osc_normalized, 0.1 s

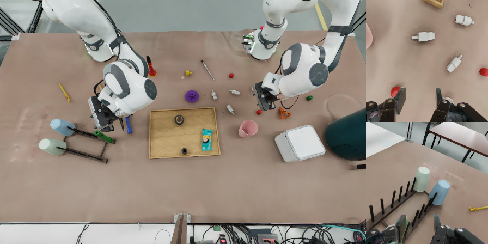R 570 -372 231, 12 -81 -58, -89 -35 30, 42. L 414 396 134, -25 -13 -96, -89 -36 28, 46. Camera 829 28 933, -34 -2 -94, 0 100 -2

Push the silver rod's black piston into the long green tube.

[0.008, 0.038, -0.063, -0.044, -0.060, -0.023, 0.02, -0.037, -0.038, -0.012, -0.023, -0.004, -0.068, -0.09]
